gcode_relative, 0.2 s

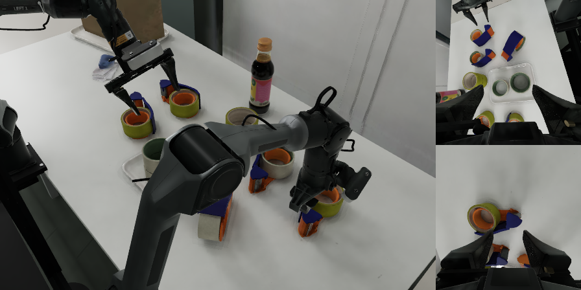R 418 -327 110, 14 5 -99, -97 -18 -14, 58. L 286 36 235, 14 -51 -85, -96 13 -24, 99. Camera -74 -582 749, 48 54 -69, 75 -66 0

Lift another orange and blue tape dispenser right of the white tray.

T1 G91 G1 X1.8 Y30.1 Z-0.7 A0.4 B0.4 C-0.9 S58.4
T2 G91 G1 X0.0 Y0.0 Z0.0 A0.0 B0.0 C0.0 S99.8
